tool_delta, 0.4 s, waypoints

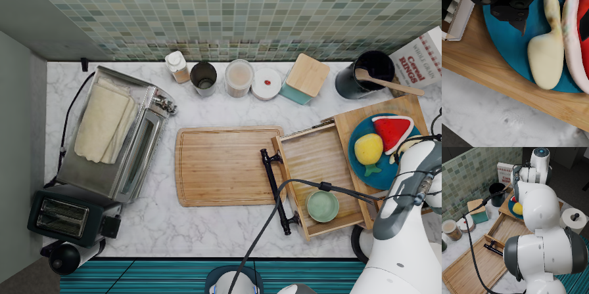R 590 841 13, 21 97 15, -64 2 77, 54. Camera 1071, -1 100 4, 100 1 0

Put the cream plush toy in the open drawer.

R487505529497502500500
